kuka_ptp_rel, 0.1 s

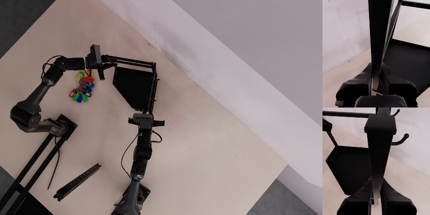R joints 22 91 -75 20 24 -24, 406 -39 280, 66 50 -57, 60 -80 -1, 10. L joints 10 93 -77 -59 48 78, 467 236 269, 67 -54 -51, -62 -78 1, 12. Camera 409 -116 1264, 5 4 -100, 66 -75 0

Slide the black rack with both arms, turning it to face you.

R: PTP_REL {A1 -2.50, A2 -2.22, A3 2.34, A4 5.83, A5 2.77, A6 -7.70}
R: GRIP(0.0)
L: PTP_REL {A1 -1.93, A2 -5.55, A3 5.85, A4 0.87, A5 -2.94, A6 -2.11}
L: GRIP(0.0)
